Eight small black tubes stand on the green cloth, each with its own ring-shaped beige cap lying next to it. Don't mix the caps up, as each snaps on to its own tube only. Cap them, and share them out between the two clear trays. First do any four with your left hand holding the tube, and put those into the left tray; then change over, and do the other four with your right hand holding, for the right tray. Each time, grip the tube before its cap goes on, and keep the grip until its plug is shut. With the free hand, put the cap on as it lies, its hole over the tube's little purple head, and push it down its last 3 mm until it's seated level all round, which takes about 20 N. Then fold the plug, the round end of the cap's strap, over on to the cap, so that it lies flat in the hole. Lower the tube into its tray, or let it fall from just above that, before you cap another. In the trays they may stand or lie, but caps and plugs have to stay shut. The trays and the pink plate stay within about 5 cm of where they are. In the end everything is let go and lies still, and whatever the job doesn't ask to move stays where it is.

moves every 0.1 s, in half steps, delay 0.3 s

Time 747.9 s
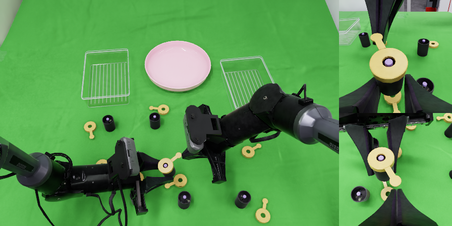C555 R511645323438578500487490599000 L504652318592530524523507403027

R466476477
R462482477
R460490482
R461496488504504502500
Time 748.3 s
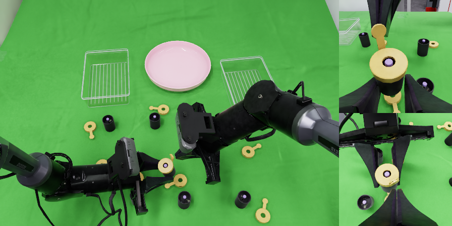C555 R507641321438578499487490599000 L504652318592530524523507403027

R471508495506504501500
R484518499504504502500
R494524503
R498528500
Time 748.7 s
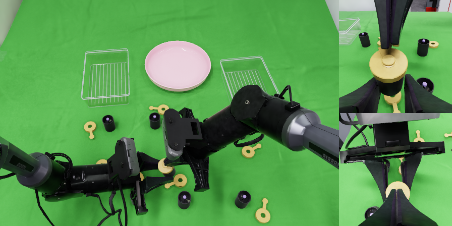C555 R501640316438578497485491598000 L504652318592530524523507403027

R500510498
R502490496
R516470497 L502496502
R532452499 L500496502
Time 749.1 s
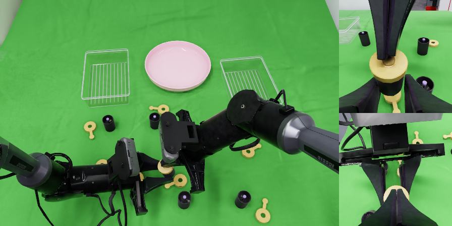C555 R500641317437578499485490598000 L503652318592531524523507403027

R540450500 L500496502
R540458500 L500496502
R524474500
R510486499
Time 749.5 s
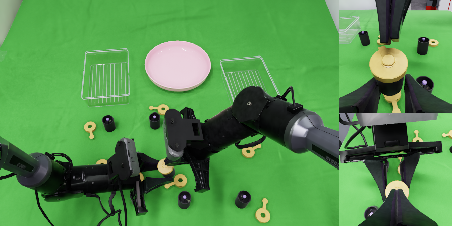C555 R503638316438578499486490599000 L504652318592531524523507403027

R502490498
R500490498
R500492498
R500492500
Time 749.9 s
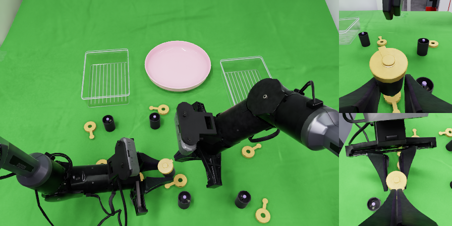C555 R507635317438578499486491599000 L504652318592530524523507403027

R500494500
hold
hold
hold
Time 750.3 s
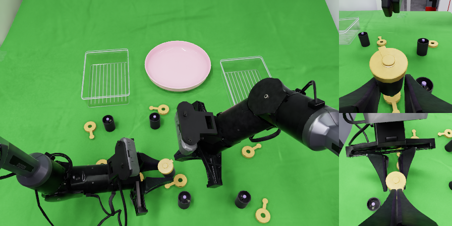C555 R507634317438578499486490599000 L504652318592530524523507403027

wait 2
R500502504500506500514 L496502518500494502490
R501504508500510502506 L489504537503488506490
R502508522498522502500 L469508581503470512490
R503514534498532504500 L451514621504454518490
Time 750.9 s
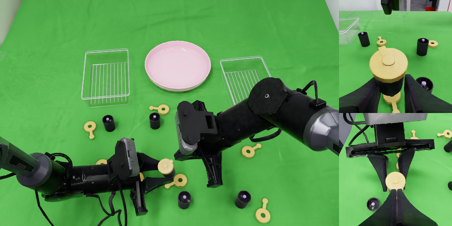C555 R507634317437578500487489599002 L504652318592530524523507403027

R508516547497546506506 L427512647500442522490
R513520557495556509506 L412506655498436522490
R520522562493560511507 L395502650494434521490
R526522564493562511505 L384498643492432519490
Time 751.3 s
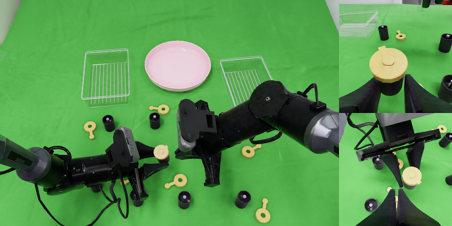C555 R507635318437578504494490599003 L501653327588534534533509406027

R532524561493564509507 L371494630487430515490
R537528559493564509505 L362492619483428512490
R545530556493564509506 L353488604476426504490
R553532553495564509500 L346486590472426499490
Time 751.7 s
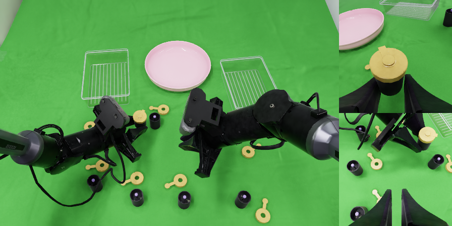C555 R510638328438575523528494596012 L483655354562545564566513426026

R559532551495564507506 L363486579469432495490
R564534546495564507500 L382486573469438489490
R570534542494564505506 L430490587473458490490
R576536537494564505500 L471496601479474494490
